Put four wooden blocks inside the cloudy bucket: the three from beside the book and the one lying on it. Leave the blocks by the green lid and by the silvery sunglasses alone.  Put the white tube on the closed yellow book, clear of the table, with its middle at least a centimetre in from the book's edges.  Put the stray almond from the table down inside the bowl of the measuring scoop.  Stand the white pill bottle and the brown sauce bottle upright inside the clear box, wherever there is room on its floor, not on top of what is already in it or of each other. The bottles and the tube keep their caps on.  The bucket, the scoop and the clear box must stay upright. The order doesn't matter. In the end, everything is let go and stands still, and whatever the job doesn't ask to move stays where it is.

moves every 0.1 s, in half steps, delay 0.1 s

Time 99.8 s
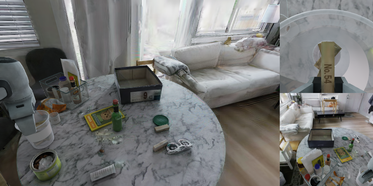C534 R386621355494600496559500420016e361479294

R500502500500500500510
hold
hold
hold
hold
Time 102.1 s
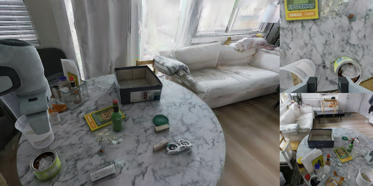C534 R414603343495600500549502413027e355478277

R577500458
R581502458495498497500
R592502455495500495500
R574502463495498497500
R577508460495498497500
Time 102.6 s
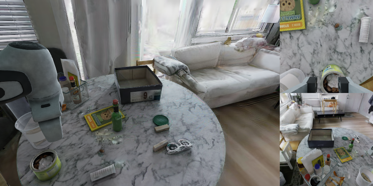C534 R429603336496600500545502411027e359478280

R581510458495498497500
R590512454497500495500
R574510461
R575516459497498497500
R576522461497500497500
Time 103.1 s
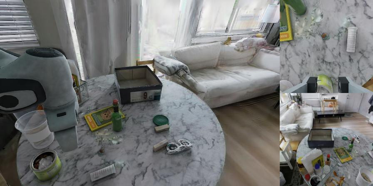C534 R441605330497600501542502409027e366478284

R585526457
R567522466
R567532468498500500500
R564544471498502500500
R570552468500504500500
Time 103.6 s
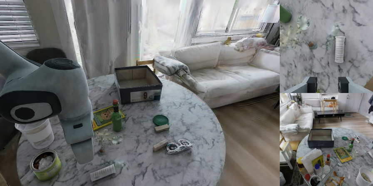C534 R454611324499600500540500408027e376481290

R555542473
R548550478
R538552484500500500500
R532552486
R527548490
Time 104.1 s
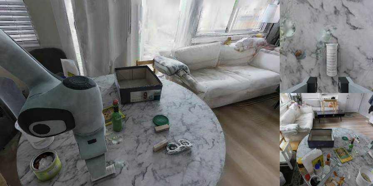C534 R461620320499600499537500407027e386484296

R523540491502498500500
R517524496
R513518499
R510512502
R508512502
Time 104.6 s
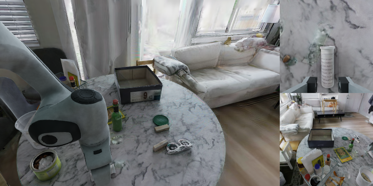C534 R464628319499600499536499407027e393489301

R508512502
R508514500
R508514500
R508512502
R508506502
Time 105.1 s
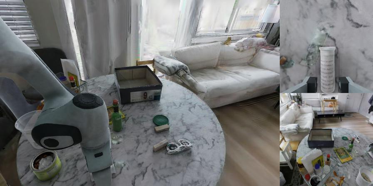C534 R464631319499600499536499407027e395490302

R506500501
R506496501
R506492501
R506492501
R506492501
R506492501
R506492501
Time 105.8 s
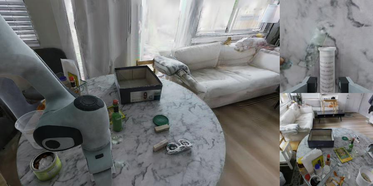C534 R464632319499600499536499407027e396491303

R504492501
R502494500
R498494502
R497494503
R495494503
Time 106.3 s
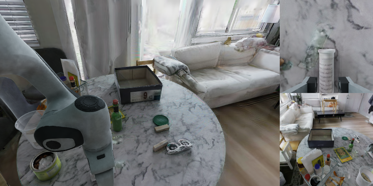C534 R465632319500600500537500407027e397491302

R498494502
R496494501
R496494501
R496494501
R496494501
R496494501
R496494501
R496494501
R496494501
R496494499
R496494499
R496494499
R496502499500500500525
R496508499500500500525
R498510500500500500513
R498516500
R498522498
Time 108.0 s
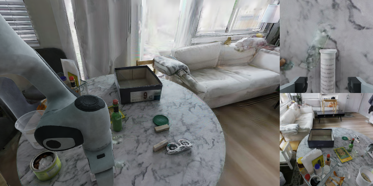C534 R465632319500600500537500407052e397491302

R499524496
R499530496
R501534494
R501536496
R503538495
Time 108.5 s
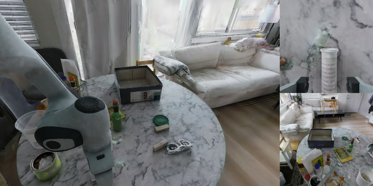C534 R464633319499600501537501407050e398492303

R505538497
R505536497
R507536497
R509536498
R509534498
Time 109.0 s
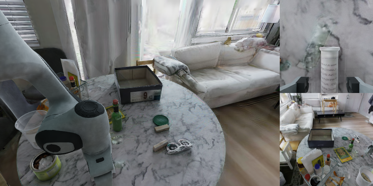C534 R463636319499600501537501407050e400493303

R511536498
R511538498
R513536499
R513538499
R513538499
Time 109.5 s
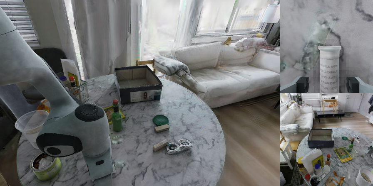C534 R463639319499600501537501407050e402495304

R512536501
R512532501
R512528501
R510522500
R511520498
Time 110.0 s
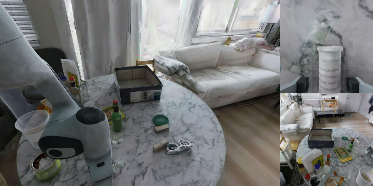C534 R463641319499600500537501407050e404497305

R511520498
R511520498
R510520500
R510520500
R510520500
R510520500
R510520500
R508518500
R506514499
R504508499
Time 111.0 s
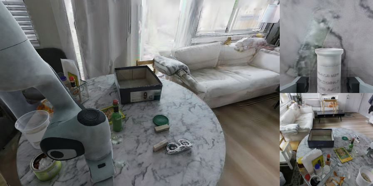C534 R464644319499600500537500407050e405498306

hold
hold
hold
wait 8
R498498500500500500495
R498498500500500500495
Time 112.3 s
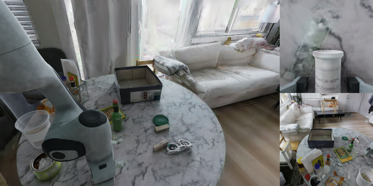C534 R465644319500600500537500407049e406499306

R498498500500500500494
R498498500500500500494
R498498500500500500494
R498498500500500500494
R498498500500500500495
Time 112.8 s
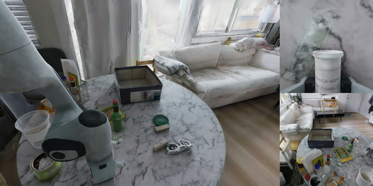C534 R465644319500600500537500407033e406499306

R498498500500500500494
R498498500500500500494
R498498500500500500495
R498498500500500500495
R495480511500500500507
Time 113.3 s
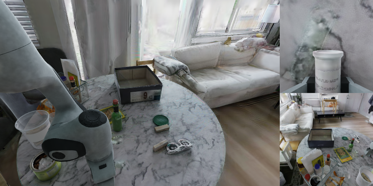C534 R465644319500600500537500407028e406499306

R492464525
R483458551
R474454572
R465458582
R462468588
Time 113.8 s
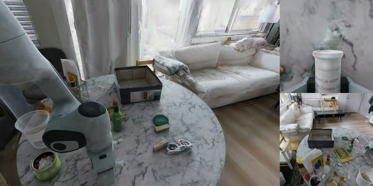C534 R464640326500600501539501408028e402497308

R465478586
R467484583
R479490559
R483492560
R488492565494502501500
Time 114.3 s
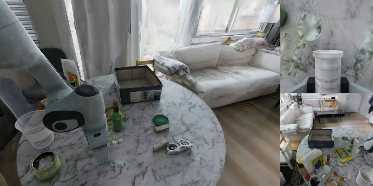C534 R457637343500600502538502408028e396495313

R485492577494502501500
R490494563494502501500
R489500569494502501500
R490504572494502501500
R488508581494502501500
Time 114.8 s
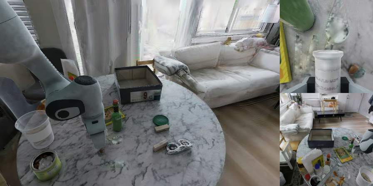C534 R452635356500600503538503408028e392495317

R494512566492502500500
R492518572492502500500
R491522576492502500500
R491524586492502498500
R495524571492500498500
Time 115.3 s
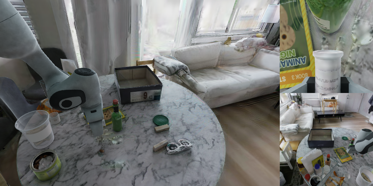C534 R448634370499600503538503408028e390496321

R495526571492500498500
R496528565492502500500
R498528563492502500500
R500528557492502498500
R501528549492502498500
